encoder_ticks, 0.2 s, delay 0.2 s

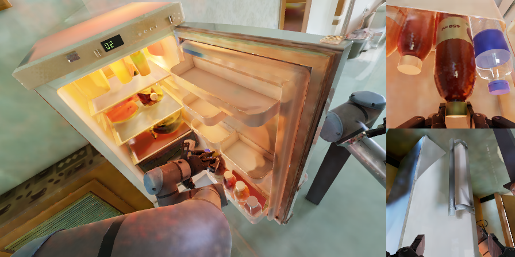R joints 68 -202 112 -44 -45 -36, -55 -80 344, 73 47 -50, -55 84 0, 88. L joints 52 -78 135 -191 -135 37, 366 100 192, -4 -86 -51, 100 -4 -1, 30. Camera 12 381 808, 62 -39 -68, -69 -67 -25
2819,-249,3324,1548,1537,1640,88,2644,1165,3588,-130,517,2467,30

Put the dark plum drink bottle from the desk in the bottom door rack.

2819,-249,3324,1548,1537,1640,87,2645,1214,3600,-189,516,2469,0
